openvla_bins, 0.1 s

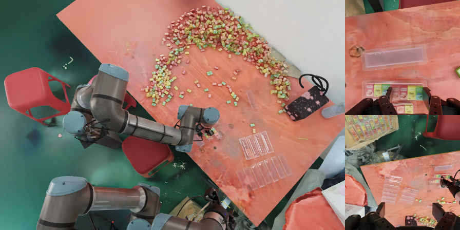R 196 328 855, 39 -5 92, -56 -81 19, 88. L 179 73 1319, 0 23 97, -56 -80 19, 58. Camera 1329, 0 -23 -97

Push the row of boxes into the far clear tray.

128 128 128 128 128 128 255 128 128 128 128 128 128 54
